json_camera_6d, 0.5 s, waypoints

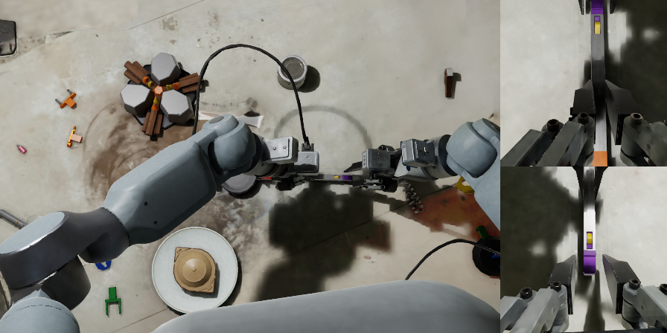R 205 22 1202, -60 17 78, 0 -98 21, 25. L 128 21 1206, 57 19 80, -3 98 -21, 11. Camera 1204, 0 -20 -98
{"right": {"position": [0.205, 0.022, 1.202], "rotation": [-0.801, -0.127, -0.586, 0.000, -0.977, 0.211], "gripper": 0.025}, "left": {"position": [0.128, 0.021, 1.206], "rotation": [0.823, -0.097, -0.559, -0.027, 0.977, -0.210], "gripper": 0.011}}

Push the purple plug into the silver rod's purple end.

{"right": {"position": [0.215, 0.019, 1.187], "rotation": [-0.804, -0.125, -0.582, -0.001, -0.977, 0.211], "gripper": 0.060}, "left": {"position": [0.128, 0.022, 1.209], "rotation": [0.838, -0.086, -0.539, -0.026, 0.980, -0.197], "gripper": 0.032}}
